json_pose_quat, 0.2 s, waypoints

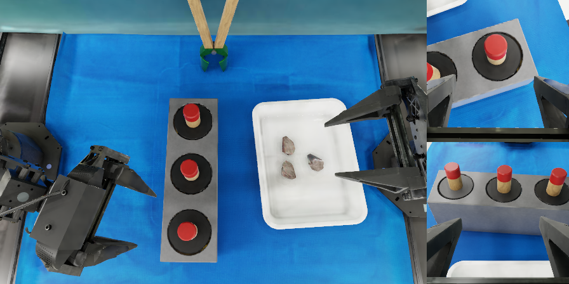R -25 -172 292, -7 93 -37, 100 8 0, 67. L -123 106 252, -20 -68 -71, -95 31 -2, 68. Camera -136 -2 676, 29 1 -96, 2 -100 -1
{"right": {"position": [-0.025, -0.172, 0.292], "rotation": [0.410, -0.562, -0.609, -0.381], "gripper": 0.067}, "left": {"position": [-0.123, 0.106, 0.252], "rotation": [0.301, 0.541, -0.750, 0.233], "gripper": 0.068}}

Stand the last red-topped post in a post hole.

{"done": true}
